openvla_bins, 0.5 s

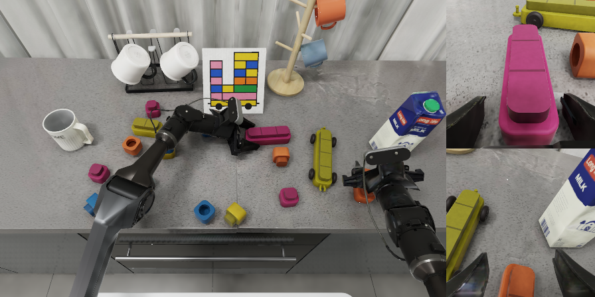R 363 38 683, 19 -43 88, 96 -10 -25, 63. L 88 -36 839, 89 17 41, 10 83 -55, 65. Camera 697, 1 -55 -84

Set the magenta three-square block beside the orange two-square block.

87 117 112 160 119 75 166 129 129 128 129 129 129 60
